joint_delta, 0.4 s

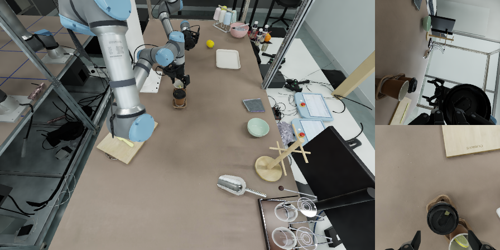R joints 30 -75 132 -108 109 188, 316 -259 196, 0 -2 -100, -86 51 -1, 88. L joints -26 -114 -88 -200 -99 -119, 357 44 284, 15 -99 -6, 22 -3 97, 16. Camera 413 -1070 914, -3 57 -82, 100 6 1

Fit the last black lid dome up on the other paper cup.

R500500500500500500499 L579444543216575692485
